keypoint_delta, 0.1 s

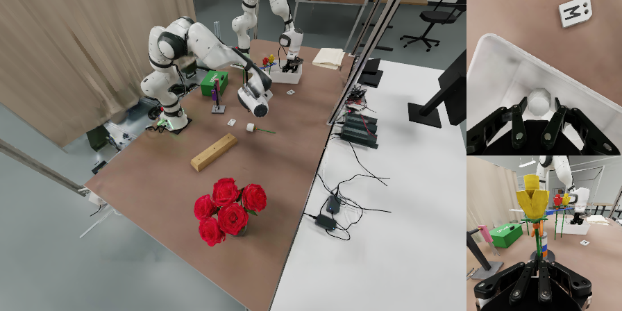R 116 676 1000, 2 37 93, 100 0 -2, 6. L 467 848 1523, 0 100 1, -96 0 -29, 66. Camera 882, -4 80 60, 100 5 0

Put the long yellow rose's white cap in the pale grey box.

R501501511504500500492500501 L499483501497500499505500502
